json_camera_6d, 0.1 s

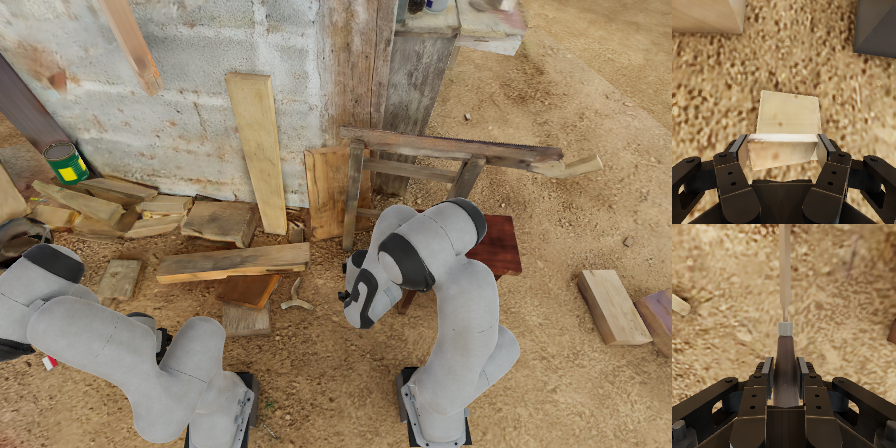R 70 276 1287, -2 55 84, 99 -7 7, 20. L -549 453 1246, 35 45 82, 18 83 -53, 59. Camera 1376, 1 -54 -84
{"right": {"position": [0.070, 0.276, 1.287], "rotation": [-0.103, -0.834, 0.543, 0.994, -0.074, 0.074], "gripper": 0.020}, "left": {"position": [-0.549, 0.453, 1.246], "rotation": [0.919, -0.335, -0.206, 0.182, 0.827, -0.532], "gripper": 0.059}}

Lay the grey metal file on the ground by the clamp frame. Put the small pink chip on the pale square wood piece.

{"right": {"position": [0.068, 0.312, 1.358], "rotation": [-0.146, -0.830, 0.539, 0.989, -0.116, 0.090], "gripper": 0.000}, "left": {"position": [-0.546, 0.457, 1.237], "rotation": [0.932, -0.304, -0.197, 0.159, 0.831, -0.533], "gripper": 0.019}}
